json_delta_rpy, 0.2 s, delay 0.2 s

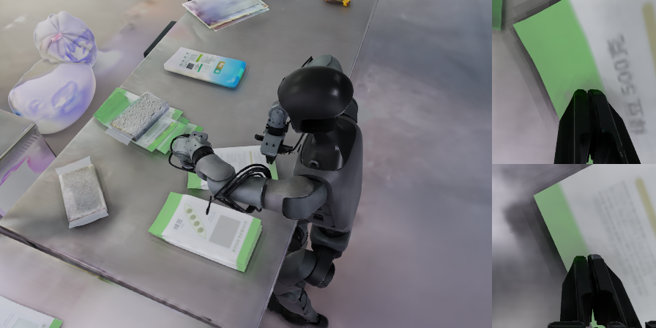R 162 -92 25, -6 41 -91, 99 12 -1, 0. L 358 23 20, 4 -29 -96, -99 -15 0, 0. Camera -53 554 950, 25 -53 -81, -91 -42 0

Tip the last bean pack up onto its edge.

{"right": {"position": {"x": -0.9, "y": 0.2, "z": 2.9}, "rotation": {"roll": 0.1, "pitch": 0.1, "yaw": -0.1}}, "left": {"position": {"x": -0.9, "y": -0.4, "z": 2.3}, "rotation": {"roll": 0.0, "pitch": 0.2, "yaw": 0.3}}}
